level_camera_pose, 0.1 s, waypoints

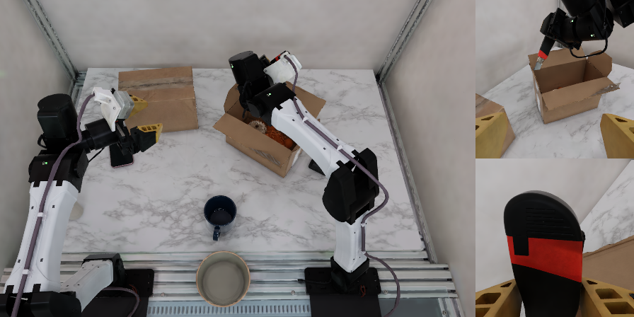R 109 678 656, 33 37 87, 66 57 -50, 38. L -177 611 447, 82 17 55, 56 0 -83, 66. Camera 973, 2 87 49, 100 -3 0
R527669414533537587566557450038 L456653362582517555556500417066

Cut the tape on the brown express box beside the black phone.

R523671416535539585567554448000 L456653362582518555556501417066
